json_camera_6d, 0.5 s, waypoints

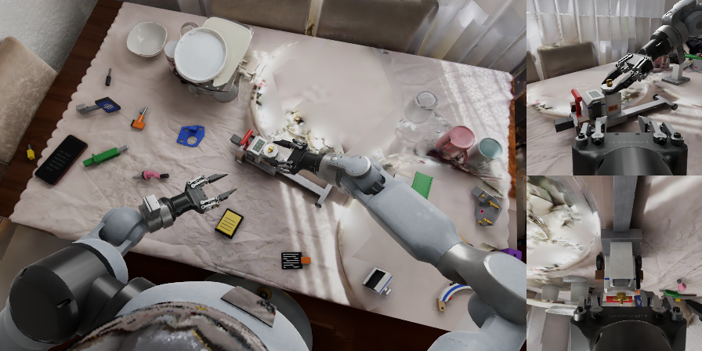R 22 -72 991, -74 -26 62, -52 80 -30, 57. L -95 20 951, 82 -37 44, 51 81 -27, 49. Camera 1011, 0 -35 -94
{"right": {"position": [0.022, -0.072, 0.991], "rotation": [0.421, 0.543, 0.726, -0.523, 0.800, -0.295], "gripper": 0.057}, "left": {"position": [-0.095, 0.020, 0.951], "rotation": [0.254, -0.449, -0.857, 0.514, 0.813, -0.273], "gripper": 0.049}}

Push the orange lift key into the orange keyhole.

{"right": {"position": [0.060, -0.058, 0.961], "rotation": [0.425, 0.544, 0.723, -0.525, 0.799, -0.293], "gripper": 0.057}, "left": {"position": [-0.234, -0.063, 0.968], "rotation": [0.290, -0.649, -0.704, 0.746, 0.614, -0.259], "gripper": 0.049}}
